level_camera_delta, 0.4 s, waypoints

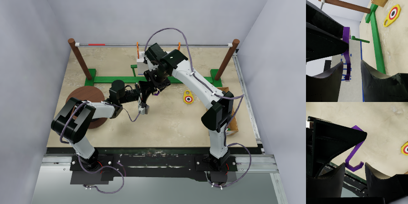R 20 756 474, -29 93 21, 85 15 50, 38. L 1 787 517, 96 8 28, -2 97 -22, 36. Camera 957, 1 88 48, 100 -1 0

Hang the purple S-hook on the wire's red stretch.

R500500500500500500462 L503495506500500499501
